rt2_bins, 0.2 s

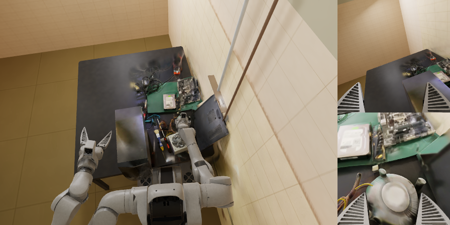R 668 -156 35, 62 -10 -78, -16 -99 0, 98. L 354 333 576, 93 0 -36, -10 -96 -27, 119. Camera -123 -19 1537, 51 -2 -86, -6 -100 -2

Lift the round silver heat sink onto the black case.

0 128 129 139 128 128 129 66 128 128 128 128 128 128 3
